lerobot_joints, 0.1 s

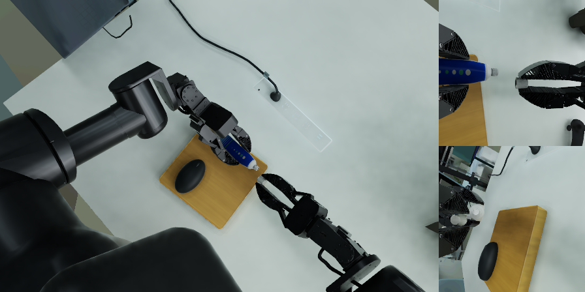R joints -65 -40 114 -97 154 12 -11, 301 66 164, -3 86 -51, -93 -21 -30, 17. L joints 18 24 1 -111 -25 5 -73, 309 162 130, 16 -66 -74, -99 -12 -10, 35. Camera 142 43 957, 16 20 -97, 77 -64 0
{"right_j1.pos": -64.6, "right_j2.pos": -40.3, "right_j3.pos": 113.8, "right_j4.pos": -97.1, "right_j5.pos": 154.1, "right_j6.pos": 11.6, "right_j7.pos": -11.5, "right_grip.pos": 16, "left_j1.pos": 17.6, "left_j2.pos": 24.3, "left_j3.pos": 0.7, "left_j4.pos": -110.6, "left_j5.pos": -25.2, "left_j6.pos": 4.7, "left_j7.pos": -73.2, "left_grip.pos": 33}

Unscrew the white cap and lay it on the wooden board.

{"right_j1.pos": -67.7, "right_j2.pos": -38.1, "right_j3.pos": 115.9, "right_j4.pos": -106.2, "right_j5.pos": 152.0, "right_j6.pos": -4.2, "right_j7.pos": -9.9, "right_grip.pos": 0, "left_j1.pos": 17.2, "left_j2.pos": 23.3, "left_j3.pos": -1.7, "left_j4.pos": -112.5, "left_j5.pos": -29.5, "left_j6.pos": 10.6, "left_j7.pos": -73.8, "left_grip.pos": 0}
